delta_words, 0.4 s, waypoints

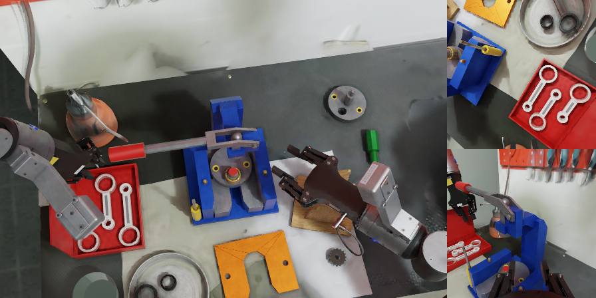R 102 750 270, -79 13 59, 60 0 80, 36. L -218 790 274, 30 94 15, -72 33 -62, 22. Camera 918, 0 93 36, 100 0 0

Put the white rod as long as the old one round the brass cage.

R right 1 up 1 tipaway 0 close 1 L right 6 down 53 near 30 tipaway 6 cw 22 tipleft 19 close 1
